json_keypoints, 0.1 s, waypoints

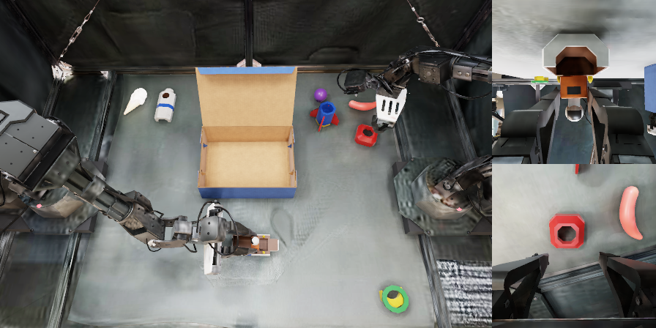R 195 -345 81, 0 -1 -100, 95 -32 0, 60. L -121 -12 51, 0 -92 -39, 100 0 0, 27. Camera -295 -15 828, 43 2 -90, 1 -100 -2
{"right": {"points": [195.8, -344.3, 201.0, 157.6, -332.8, 81.0, 233.2, -358.1, 81.0]}, "left": {"points": [-121.0, 98.5, 96.9, -97.8, -12.3, 50.6, -145.1, -12.1, 50.5]}}

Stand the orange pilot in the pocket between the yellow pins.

{"right": {"points": [195.6, -343.7, 201.1, 157.7, -331.9, 81.0, 233.8, -357.0, 81.3]}, "left": {"points": [-120.8, 90.1, 97.9, -105.4, -20.7, 51.5, -137.2, -20.6, 51.6]}}
